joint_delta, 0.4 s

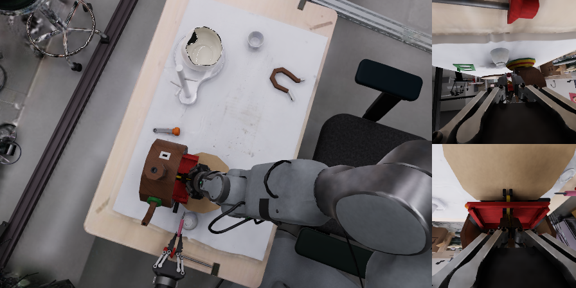R joints 74 63 -144 118 -45 -3 -8, 487 -197 111, 48 23 -85, -42 91 0, 5. L joints -34 -56 117 -116 104 20 20, 393 -58 73, 38 -79 -48, 91 42 3, 9. Camera 399 -233 1037, 8 -11 -99, -78 -62 1

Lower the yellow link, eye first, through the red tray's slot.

R498502503495503504501495 L500500500500500500500491
